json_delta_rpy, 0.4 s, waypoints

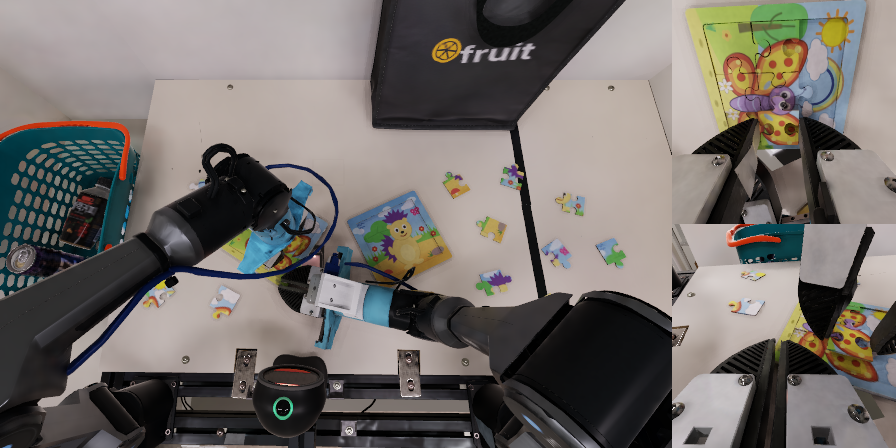R 194 63 21, 20 90 -38, 98 -21 1, 4. L 269 68 32, 2 1 -100, 85 -53 1, 38. Camera 143 -26 585, 28 1 -96, 1 -100 -1

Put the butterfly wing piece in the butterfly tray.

{"right": {"position": {"x": -6.9, "y": -12.8, "z": -26.0}, "rotation": {"roll": -5.3, "pitch": 2.2, "yaw": -0.1}}, "left": {"position": {"x": -0.2, "y": -3.9, "z": -5.2}, "rotation": {"roll": 0.1, "pitch": -0.1, "yaw": 0.7}, "grip": 0.35}}
